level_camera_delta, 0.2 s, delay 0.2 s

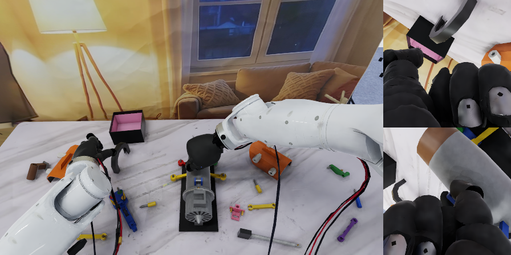R 10 568 428, -2 95 32, 100 4 -5, 7, tips -48 -121 187, -38 -134 192, -50 -116 104, -25 -109 113, -14 -106 108. L -290 557 467, 37 58 72, -90 4 43, 33, tips -24 117 209, -10 147 210, -23 116 122, -2 109 119, 11 106 111. Camera 703, -1 70 71, 100 2 0

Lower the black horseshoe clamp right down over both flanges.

R500500500500500500493t500500500i500499500 L498541504501476504499
